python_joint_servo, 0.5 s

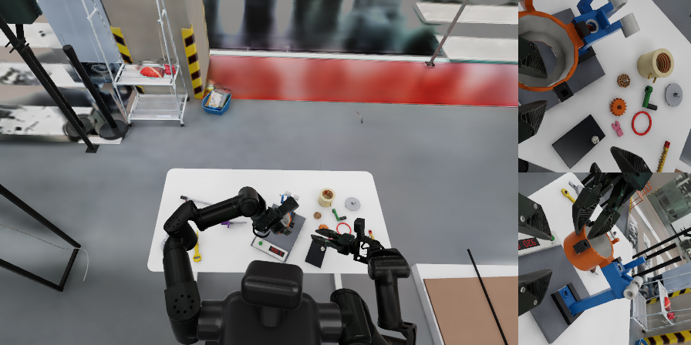R joints 14 -35 -26 -129 -42 62 51, 381 -216 210, 46 79 -40, 67 -60 -44, 38. L joints -75 21 -71 -100 114 68 47, 417 -94 199, 27 -41 -87, -84 -55 0, 28. Camera -109 45 1399, 56 -1 -83, 2 -100 2
right.servo_j([0.241, -0.604, -0.456, -2.257, -0.738, 1.085, 0.887])
right.gripper.move(0.038)
left.servo_j([-1.317, 0.372, -1.243, -1.745, 1.990, 1.185, 0.825])
left.gripper.move(0.028)

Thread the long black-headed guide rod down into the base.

right.servo_j([0.224, -0.606, -0.443, -2.258, -0.737, 1.085, 0.886])
right.gripper.move(0.040)
left.servo_j([-1.417, 0.465, -1.218, -1.811, 2.127, 1.296, 0.885])
left.gripper.move(0.034)
